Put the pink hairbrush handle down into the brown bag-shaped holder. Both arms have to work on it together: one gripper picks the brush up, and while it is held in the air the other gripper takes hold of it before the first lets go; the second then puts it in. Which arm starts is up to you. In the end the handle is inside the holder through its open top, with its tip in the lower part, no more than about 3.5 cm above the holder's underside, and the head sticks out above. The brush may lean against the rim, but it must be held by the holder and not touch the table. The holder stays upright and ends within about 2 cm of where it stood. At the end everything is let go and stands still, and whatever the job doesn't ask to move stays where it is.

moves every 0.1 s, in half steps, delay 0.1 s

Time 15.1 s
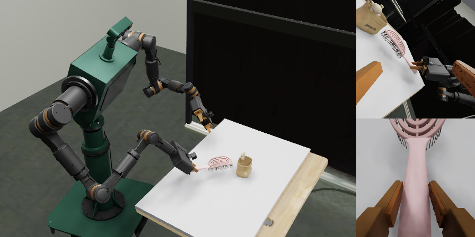C535 R520812605567572518526501403025e419800550 L534792656514500401449414493072e473807784 E500538

R469460539510512450490 L497478427
R471476538508512457490 L500482441
R477482530507510466490 L498484452
R484490521505506477490 L499490467
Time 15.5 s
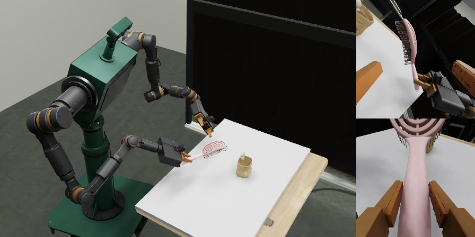C535 R515804612588544514516499401025e401808555 L534789642514500401449415493072e476810771 E500538

R490500512502504489490 L499492479
R496500506502502493490 L501498491
hold
hold
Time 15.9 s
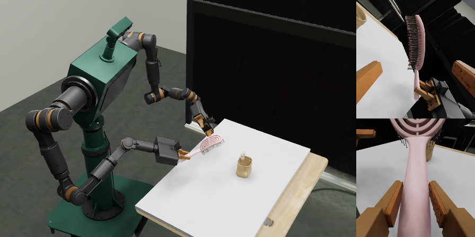C535 R513802614593535513514500401025e393810558 L534788638514500401449414493072e476810766 E500538

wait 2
L501498491499498498492
L503498484499498498492
L506496464
L511494447
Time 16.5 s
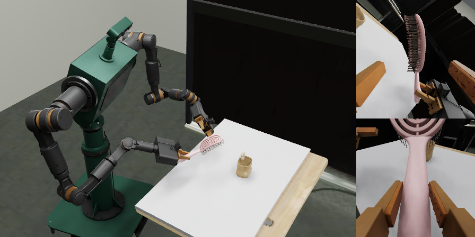C535 R513803614593535513514500401025e393810558 L534788635514500401448415493065e476810763 E500538

L512492438
L511494436
L509496443
L508498450
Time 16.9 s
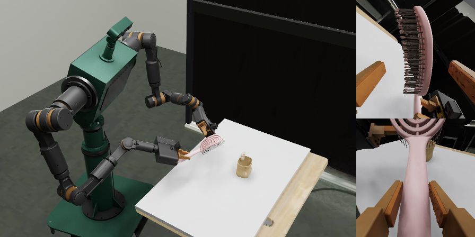C535 R513803614593535513514500401025e393810558 L537787623515500401448415493065e479809752 E500538

L505496466
L503498480
L501500491500498500460
L499500498500498500460
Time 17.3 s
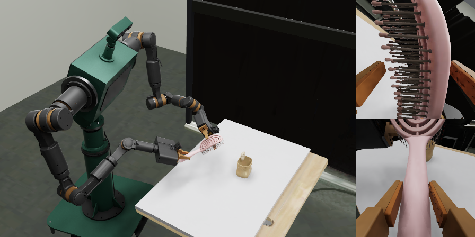C535 R513803614593535513514500401025e393810558 L538786616515499401448415493060e481808746 E500538

L500500500500500500460
L500500500500502500460
L500500500500500500464
L500500500500500500464
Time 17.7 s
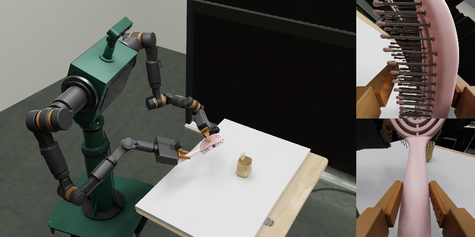C535 R513802614593534513514499401025e393810558 L538786616515499401447415492037e480808745 E500538

L500500500500500500464
hold
hold
hold
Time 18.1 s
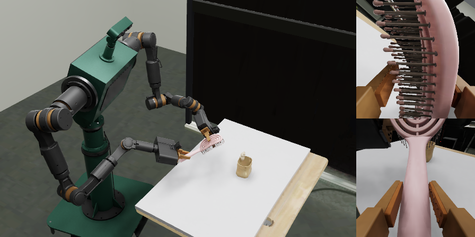C535 R513802614593535513514500401025e393810558 L538786616515500401448415492037e480808745 E500538

hold
R500500500500500500533
R500500500500500500533
R493498498500500500527
R486494497500500500516
R471488496 L508494499501500496490
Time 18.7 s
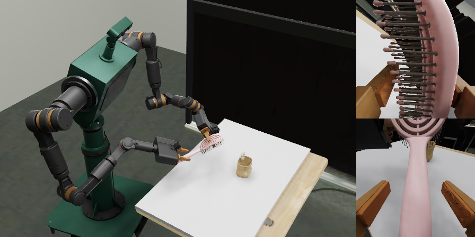C535 R512802614593535513514500401055e392810558 L538786616515500401447415492037e480808745 E500538

R457484494 L514488497503498490490
R445480494 L532474495509492478490
R435476491 L548462491512490468490
R442480493 L564448488515486459490
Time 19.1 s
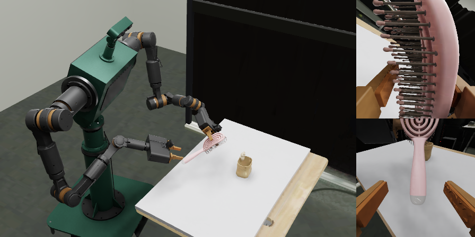C535 R502798613593535513514501401057e386811557 L543783615519503402438423486037e483806742 E500538

R449484495 L575440484519484451490
R467490497 L577436483520484448490
R480494499 L577434485519484446490
R491496499 L575434484518484449490
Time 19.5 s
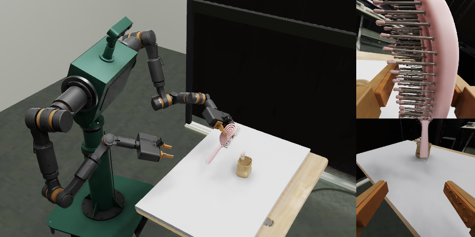C535 R493795612593535513514501401057e379811556 L559771612532507406417454468037e490800734 E500538

L577436485520484448490
L565450487516486456490
L554462489512488464490
L535482492508492476490
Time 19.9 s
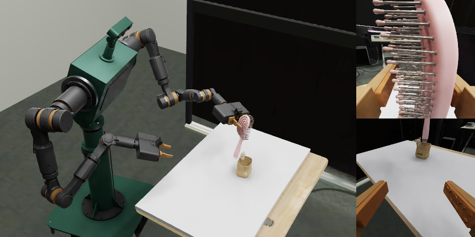C535 R493795611593535513514501401057e378811556 L574759609545505411411491455037e498793727 E500538

L521498494506496487490
L509506497504498494490
L502508499
L500504500
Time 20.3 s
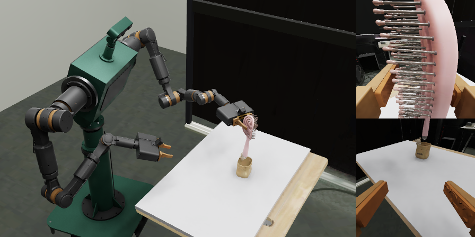C535 R493795611593535513514501401057e378811556 L578758608548504412412501452037e500791725 E500538

hold
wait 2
L502506499
L501510497499498498490
L502520493501498497490
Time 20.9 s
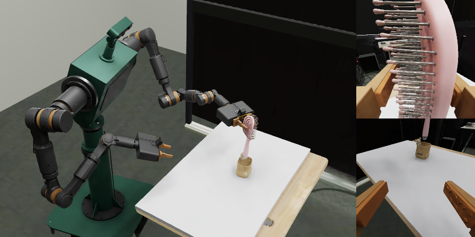C535 R493795611593535513514501401057e378811556 L578758608548503413412501452037e499791725 E500538

L502530489504498499490
L503540486508498499490
L504546482511498500490
L505548479514498503490
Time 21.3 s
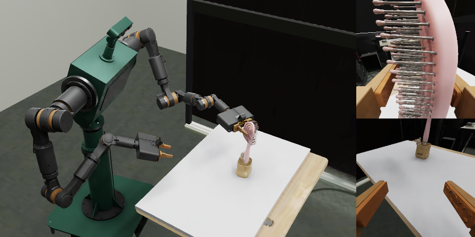C535 R493795611593535513514501401057e378811556 L579766605550506414413505450037e497791723 E500538

L505548479517500505490
L505542483516500503490
L505536483516500503490
L505536483516500503490
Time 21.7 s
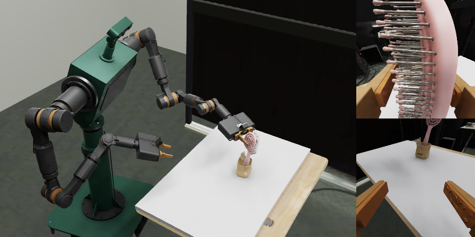C535 R493795611593535513514501401057e378811556 L581776602550518416414508450037e498789720 E500538

L505534485516500503490
L504530488514500503490
L504524488511500502490
L503516490509500501490
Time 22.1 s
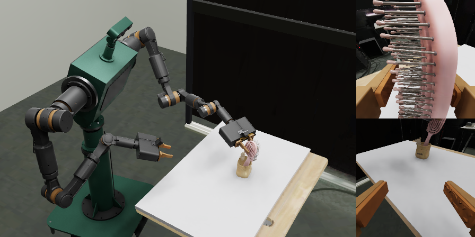C535 R493795611593535513514501401057e378811556 L582784599550529418413511451037e500786717 E500538

L501510496
hold
hold
hold
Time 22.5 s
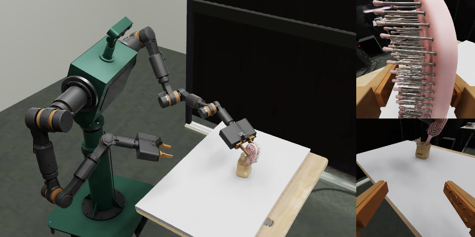C535 R493795611593535513514501401057e378811556 L582785598550532419413512452037e500784716 E500538

hold
L500500500500500500536
L500500500500500500536
L500502500500500500530
L500500500500500500518
L500500500500500500507
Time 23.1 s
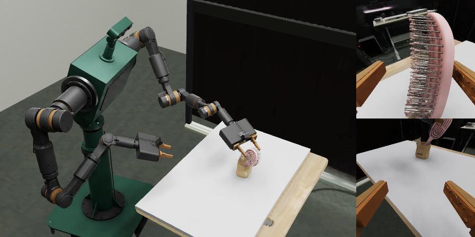C535 R493795611593535513514501401057e378811556 L582785598550531419413513452068e500784716 E500538

hold
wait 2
L495496510
L490490519
L477480536
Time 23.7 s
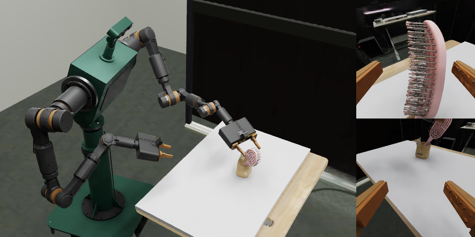C535 R493795611593535513514501401057e378811556 L581784599550531419413513452072e500785717 E500538

L468474552
L465470557
L463472558
L474482541
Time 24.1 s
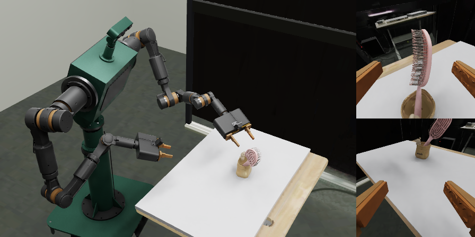C535 R493795611593535513514501401057e378811556 L574778610550531419413513452072e498791723 E500538

L486490526
L493494511
hold
hold
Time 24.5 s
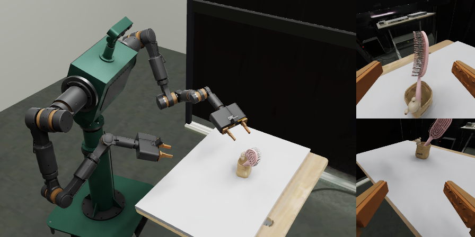C535 R493795611593535513514501401057e378811556 L572775615550531419414513452072e497794727 E500538

hold
hold
hold
hold
